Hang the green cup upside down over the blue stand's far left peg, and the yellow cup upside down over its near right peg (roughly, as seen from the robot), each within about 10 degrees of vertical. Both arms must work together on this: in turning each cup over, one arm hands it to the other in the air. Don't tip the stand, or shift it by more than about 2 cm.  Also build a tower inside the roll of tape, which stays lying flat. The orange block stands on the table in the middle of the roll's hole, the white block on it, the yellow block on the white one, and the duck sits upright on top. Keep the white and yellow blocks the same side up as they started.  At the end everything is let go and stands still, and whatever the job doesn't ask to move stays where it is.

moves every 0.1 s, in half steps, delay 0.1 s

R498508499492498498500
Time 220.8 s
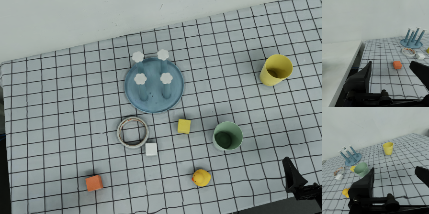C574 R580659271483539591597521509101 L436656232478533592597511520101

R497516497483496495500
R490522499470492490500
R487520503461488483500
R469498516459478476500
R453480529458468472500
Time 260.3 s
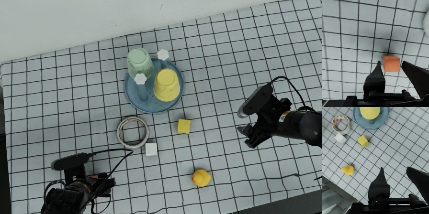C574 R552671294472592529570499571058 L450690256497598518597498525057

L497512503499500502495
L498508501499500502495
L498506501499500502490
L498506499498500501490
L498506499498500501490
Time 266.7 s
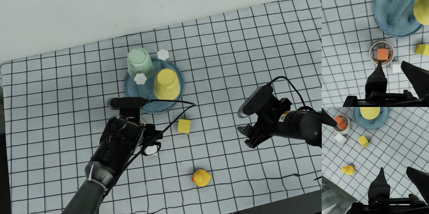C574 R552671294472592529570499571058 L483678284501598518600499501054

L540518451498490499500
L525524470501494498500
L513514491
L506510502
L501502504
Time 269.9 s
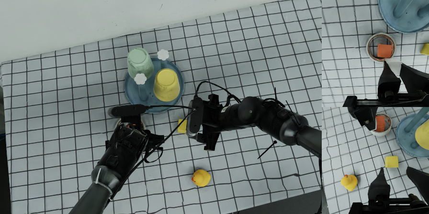C574 R518684294451587511515497599058 L474683286498598518599500512025

R491494504 L476438543500516500500
R491494504 L529462524501526498500
R493494504 L549494509501528498500
R495496505 L542514499498518499500
R495496503 L530516498498510499500
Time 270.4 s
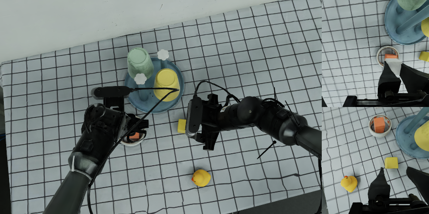C574 R517683294450586511516496599058 L473677292500598518600500500025

L518506503
L514500504
L512496503
L512496503
L512496503
L512496503
L512496503
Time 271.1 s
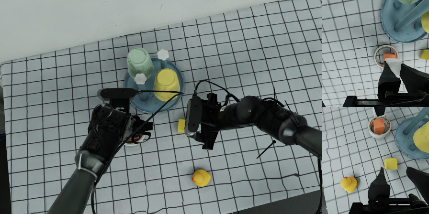C574 R517683294450586511516496599058 L474679292500598517600500499025

L508496502
L504496501
L502498501
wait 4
R494514500 L500510500
R485526500 L500522500
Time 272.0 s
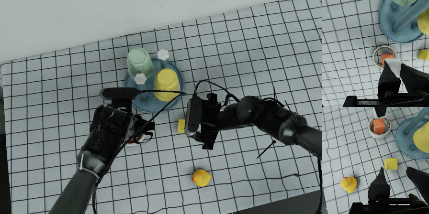C574 R516683294450586511516496599058 L475678293501598518600499499025

R479540502498502499500 L500530500
R474544503 L499536496
R476538504 L498534493
R481530503 L498528493
R489518503 L497520495
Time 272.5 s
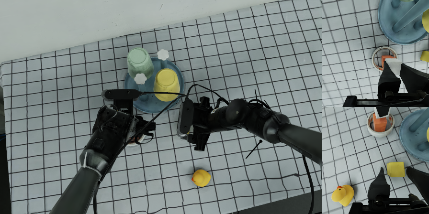C574 R512691294451586510517498599058 L476682293501598519600499498025

R493512504 L495514495
R497506503 L495510495
R498502501 L496510493
L496510493
L496510493
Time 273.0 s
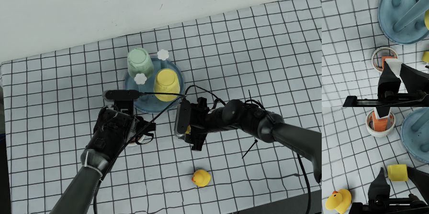C574 R511692295451586511517498598058 L476684293502598519600499498025

L495506495
L497504497
hold
R500502500500500500495 L498504499500500500522
R500502500500500500495 L500506500500500500522
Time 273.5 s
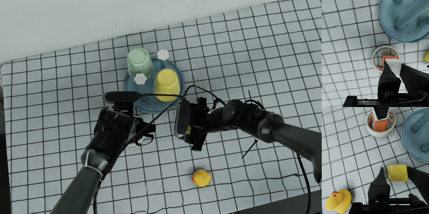C574 R511692295450586511517497599057 L475685292501598518600499499030

R500502500500500500490 L499504502500500500513
R500502500500500500490
R500500500500500500490 L499482498
R500500500500500500490 L498462493
R500500500500500500490 L500426484500504500520
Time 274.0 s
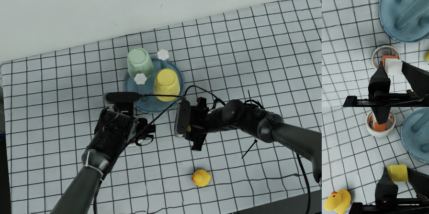C574 R511693295450586511517497599041 L475685292501598518600499499047

R500500500500500500490 L503392474500506500520
R504482501502502501490 L510362457504516499510
R505464504502502501490 L518348443509522496500
R527434516507504504490 L527352423516534494500
R546412529512508508490 L534360408521544493500
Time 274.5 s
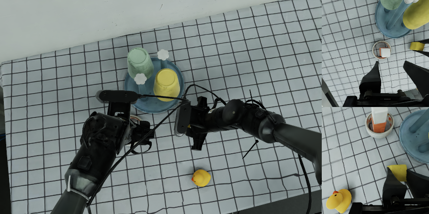C574 R511689296450586513518495598026 L477660284504597522599499489066

R578400542523512513495 L541378397527554491500
R600402550529516514495 L546390394534560491500
R592394558535516516495 L556418408536566491500
R572382570536518520505 L567438421538572492500
R525370575529514522500 L581492439526576497500
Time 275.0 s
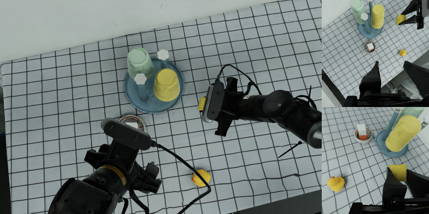C574 R526670307445576533528480594026 L485641266519592535589499454066

R487366577520510524500 L590536452514578502500
R445368572507506527500 L594582468500570508500
R425376562499502527500 L595608480492564512500
R405396551490496522500 L592626490489556511500
R391410541486492519500 L590630496489550509500
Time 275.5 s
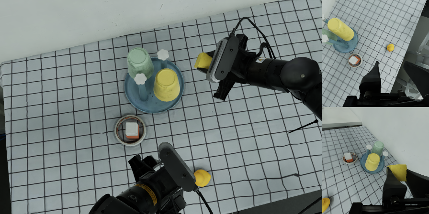C574 R519642325435560547539474588026 L503654258532592524555503417066

R378424521484488514500 L581616499492540506500
R370434506481486509500 L572602503495530503500
R367468470480482497500 L556572509501520498500
R371494442479480486500 L544552512503512497500
R395536407478476473500 L530528512504506495500
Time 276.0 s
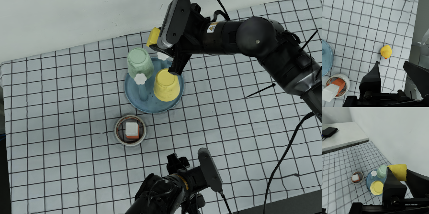C574 R488628326426560532529486595026 L517679257531594510533499406066

R419562387478476465500 L522514510
R450586380480476459500 L514502508
R466598381483478458500 L511498505
R481614395485480463500 L509494505
R490630406487482465500 L509494505
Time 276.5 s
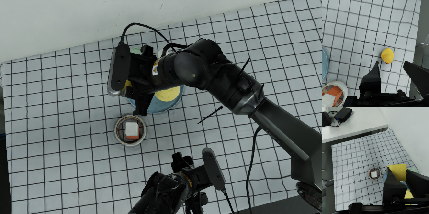C574 R475641303438577512511493599026 L519682258532594510533499406066

R497632435490488475500 L510494503
R500624463497492482500 L510494503
R499596487502498492500 L508494502
R498572499505498497500 L504496501
R499544504
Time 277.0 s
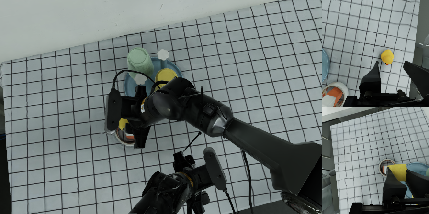C574 R475666291450586502502498600026 L520681258533594511532499405066

R497526503
R498512501
R500504500
hold
hold
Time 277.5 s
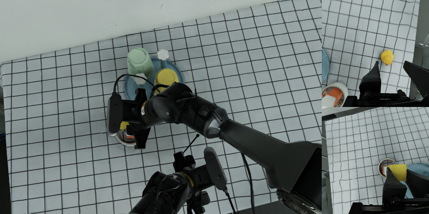C574 R474670292449586503501497600026 L520681258533594511532499405066

hold
hold
hold
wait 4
R500508500 L506518502
R498520499 L514534504
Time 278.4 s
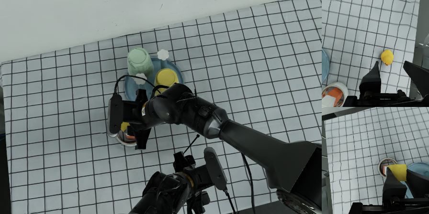C574 R475671291450586503502497600026 L520681258533594511532499405066

R498528499 L519552507
R500532500 L521560508499502502500
R500532500 L519552507
R500530500 L515540506
R500522500 L509526507
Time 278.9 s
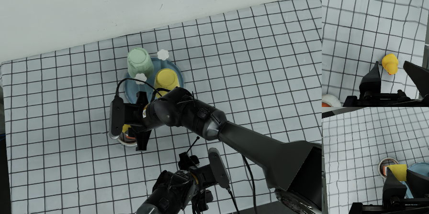C574 R474675291449586504502496600026 L524691259533594510531499405066

R500516500 L505518505
R500512500 L503510503
R502512501 L501504502
R502510501
R502506501
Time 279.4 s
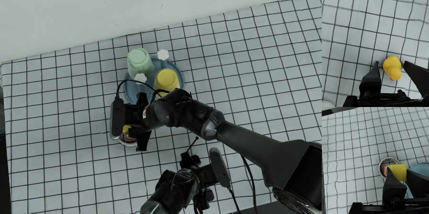C574 R474677291449586504501497600026 L525693260533594510531499405066

hold
hold
hold
R499502502499500502523 L500502500500500500495
R499504502499500502523 L500502500500500500495
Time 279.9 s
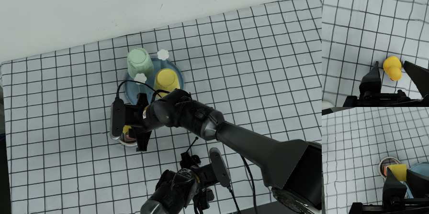C574 R474677291449586503501497600030 L525694260533594510531499405065

R500504500500500500514 L500502500500500500490
L500502500500500500490
R508484500 L500500500500500500490
R516468502 L500500500500500500490
R538440504497506497500 L500500500500500500490
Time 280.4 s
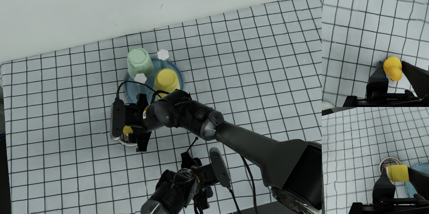C574 R474677291449586503501497600048 L525694260533594510531499405049

R561416506495510495500 L500500500500500500490
R595406518494520490500 L500500500500500500490
R620410525493528488500 L500500500500500500490
R642430528491538487500 L500500500500500500490
R652446527491544487500 L500500500500500500490
